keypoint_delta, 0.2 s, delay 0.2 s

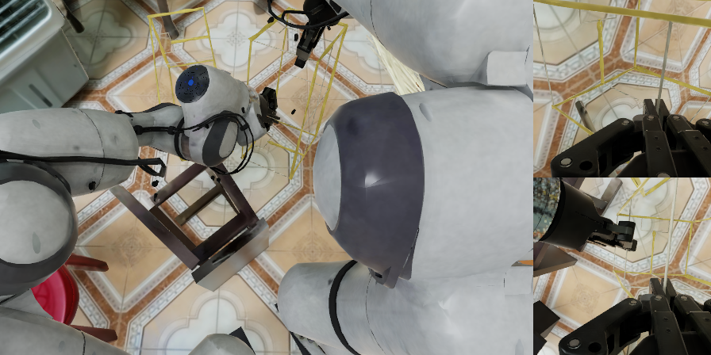R 75 594 514, -24 96 -12, 37 21 90, 5. L 20 766 472, 42 85 31, 34 -47 81, 5. Camera 1058, 0 93 37, 100 0 0

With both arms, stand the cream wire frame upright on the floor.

R484509425476493506479494493 L492517503516502475514497487
